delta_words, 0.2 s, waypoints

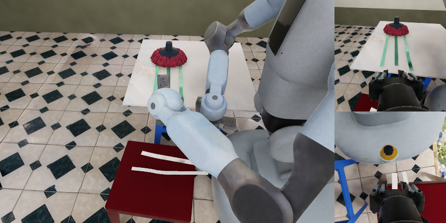R 160 841 584, 0 100 0, -22 0 -97, 43. L -13 637 713, -2 64 76, 100 0 4, 33. Camera 692, 0 70 72, 100 0 0

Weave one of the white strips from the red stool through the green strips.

R left 5 down 20 near 5 tipaway 0 close 1 L close 2
